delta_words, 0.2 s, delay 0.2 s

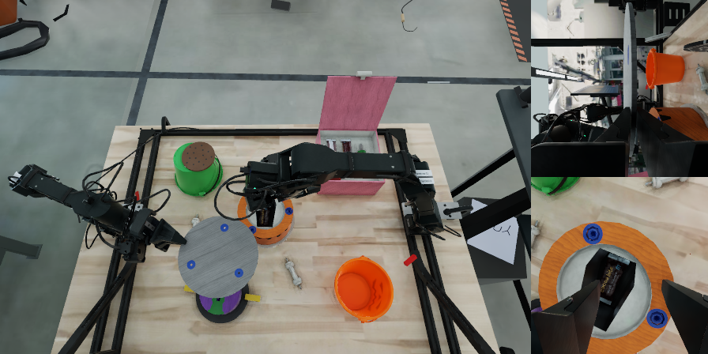R 14 706 287, -22 96 19, 93 15 35, 49. L -212 681 162, 94 0 -33, 0 100 0, 4. Camera 919, -2 90 44, 100 2 0

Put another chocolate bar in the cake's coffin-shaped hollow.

R right 13 up 1 away 15 tipaway 3 ccw 10 tipright 3 open 1 L right 0 tipaway 0 close 4
